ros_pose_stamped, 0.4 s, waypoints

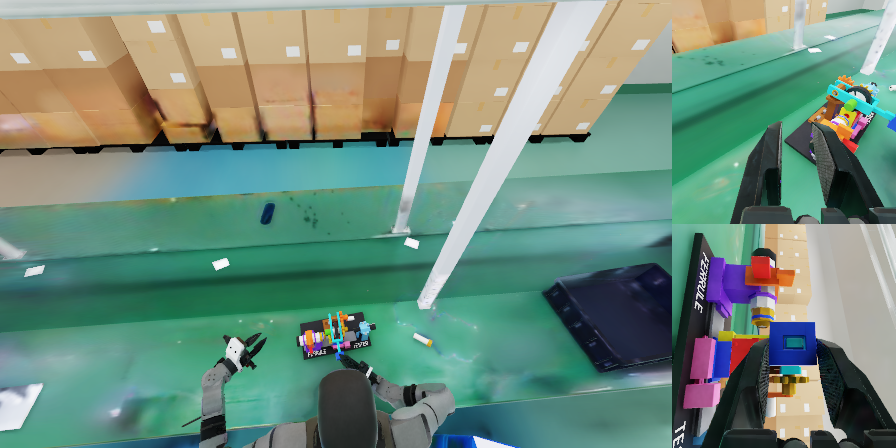R 237 -3 103, 62 78 7, -9 -2 100, 30. L 280 252 234, 73 -64 -23, -66 -75 0, 20. Camera -47 25 1129, 66 -4 -75, -7 -100 -1
right_pose: {position: {x: 0.2368, y: -0.0034, z: 0.1027}, orientation: {x: 0.207, y: 0.650, z: 0.682, w: 0.264}}
right_gripper: {position: 0.0299}
left_pose: {position: {x: 0.2802, y: 0.2516, z: 0.2336}, orientation: {x: 0.734, y: -0.276, z: 0.581, w: 0.218}}
left_gripper: {position: 0.0198}

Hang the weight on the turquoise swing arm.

right_pose: {position: {x: 0.2464, y: -0.0018, z: 0.1031}, orientation: {x: 0.208, y: 0.651, z: 0.680, w: 0.263}}
right_gripper: {position: 0.0000}
left_pose: {position: {x: 0.2802, y: 0.2517, z: 0.2336}, orientation: {x: 0.734, y: -0.276, z: 0.581, w: 0.218}}
left_gripper: {position: 0.0193}
